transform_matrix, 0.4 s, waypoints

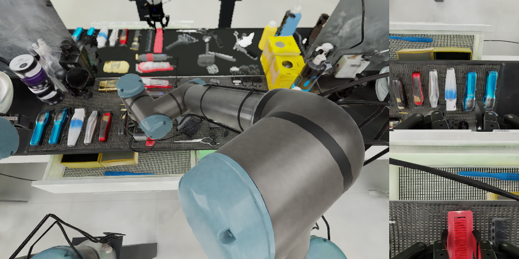R 440 155 16, 0 0 -100, 0 100 0, 36. L 372 490 237, 34 0 -94, 0 100 0, 46. Camera 62 -6 747, 48 -3 -87, -4 -100 1
right matrix: -1.000 0.002 -0.003 0.440 0.002 1.000 0.000 0.155 0.003 0.000 -1.000 0.016; gripper: 0.036
left matrix: -0.940 -0.001 0.341 0.372 -0.001 1.000 0.002 0.490 -0.341 0.002 -0.940 0.237; gripper: 0.046

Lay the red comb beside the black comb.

right matrix: -1.000 0.002 0.005 0.440 0.002 1.000 0.000 0.154 -0.005 0.000 -1.000 0.039; gripper: 0.051
left matrix: -0.940 -0.001 0.342 0.372 -0.001 1.000 0.002 0.490 -0.342 0.002 -0.940 0.237
